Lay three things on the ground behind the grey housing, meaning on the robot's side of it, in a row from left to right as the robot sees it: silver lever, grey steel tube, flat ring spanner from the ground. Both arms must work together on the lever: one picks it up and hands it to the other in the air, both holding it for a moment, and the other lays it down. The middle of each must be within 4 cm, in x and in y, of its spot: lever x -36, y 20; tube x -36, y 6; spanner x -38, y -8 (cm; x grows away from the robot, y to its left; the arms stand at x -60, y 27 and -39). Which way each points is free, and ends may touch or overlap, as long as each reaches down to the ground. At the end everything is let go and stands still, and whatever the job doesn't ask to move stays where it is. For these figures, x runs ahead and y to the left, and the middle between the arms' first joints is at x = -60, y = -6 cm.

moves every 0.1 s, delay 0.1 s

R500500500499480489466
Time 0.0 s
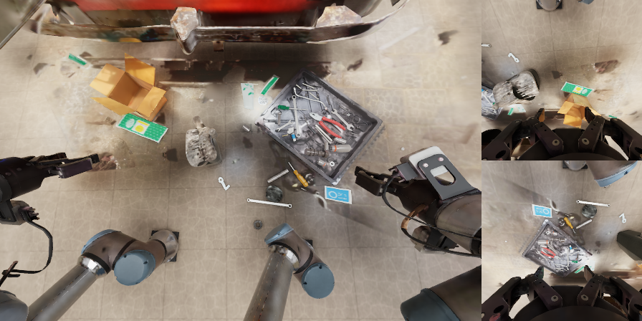C581 R584598260503588548400502503088 L389600270502588547400500505088

R500500500499460478466
R500500500498441468466
R500500500497428461490
R500500500498442468481
R500500500498459477495
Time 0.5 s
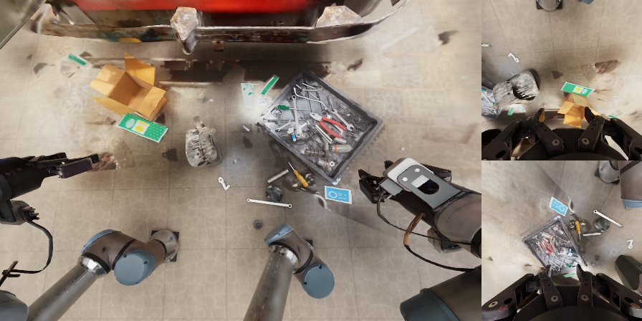C581 R584598260503588548410523463056 L389600270502588547400500505088

R500500500499475487500
R500500500500487493500
R500500500500494497500
hold
hold
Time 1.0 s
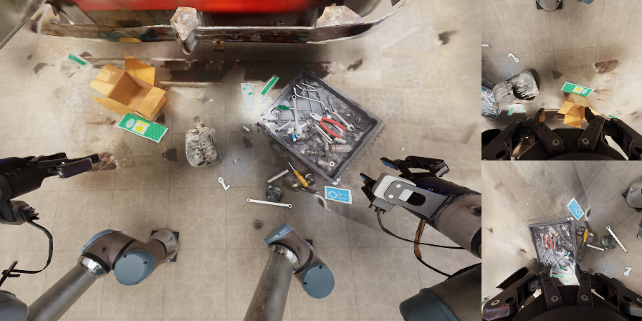C581 R584598260503588548428535440053 L389600270502588547400500505088

hold
hold
R499501501500499500500
R498505505499496498500
R494510510499490496500
